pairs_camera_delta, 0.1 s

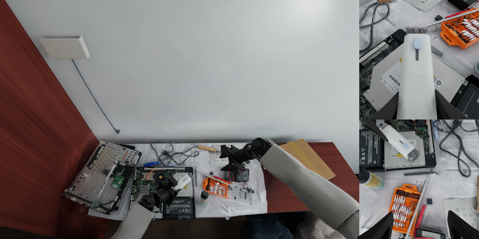R 208 213 863, -62 46 64, 8 -77 63, 61. L -15 356 928, 62 -5 78, 66 58 -48, 38. Base. Camera 1010, 0 -63 -78

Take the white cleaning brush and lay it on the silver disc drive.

R: position x=+0 y=+1 z=+0 grip=+1 | L: position x=-3 y=+2 z=+4 rotation rx=+0.4 ry=-0.2 rz=-0.4 grip=-12 | base forward=+0 left=+0 turn_left=+0.0
